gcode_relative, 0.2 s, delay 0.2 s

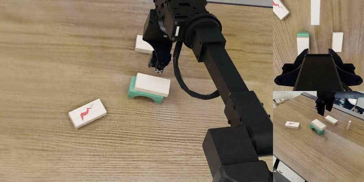R 350 40 88, 4 2 -100, 99 -17 4, 39. Camera -1 197 729, 39 -17 -90, -4 -99 16

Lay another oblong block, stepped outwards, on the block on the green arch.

G91 G1 X8.1 Y-0.7 Z-7.6 A0.0 B0.0 C0.1 S44.4
